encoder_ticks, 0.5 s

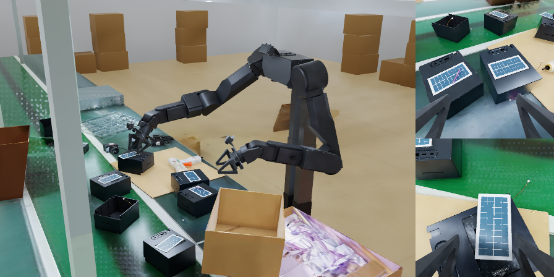R joints -49 21 34 -43 -36 18 44, 663 -239 106, 57 25 -78, 40 -91 0, 67. L joints -11 -13 -8 116 12 -3 -40, 381 169 143, 86 -23 -45, -26 -96 0, 84. Camera 971 1695 867, -31 -89 -34, -94 33 0
1493,2288,2430,1564,1639,2258,2552,67,1928,1904,1957,3363,2181,2016,1596,84

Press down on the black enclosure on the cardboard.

1474,2283,2428,1598,1639,2258,2538,68,1927,1904,1957,3363,2181,2016,1596,85
